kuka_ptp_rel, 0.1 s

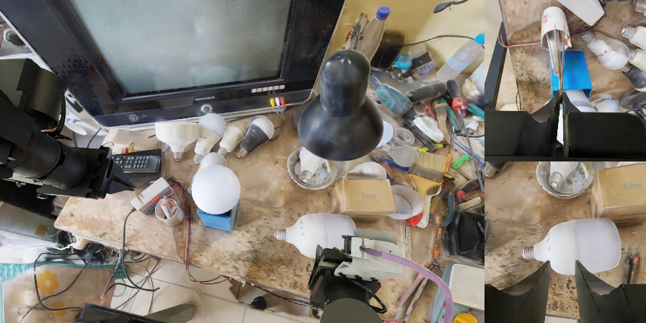R joints 47 41 35 -28 38 23, 228 -124 171, 89 6 -44, 6 -100 -1, 25. L joints 15 84 88 -87 4 -81, 258 250 212, 13 -3 -99, 99 10 13, 2. Camera 145 10 628, 44 9 -89, 20 -98 0

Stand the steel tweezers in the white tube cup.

R: PTP_REL {A1 -2.28, A2 -0.59, A3 0.70, A4 -0.73, A5 -1.10, A6 -0.88}
R: GRIP(25.1)
L: PTP_REL {A1 -0.21, A2 0.01, A3 -0.16, A4 -0.07, A5 0.25, A6 -0.79}
L: GRIP(0.0)
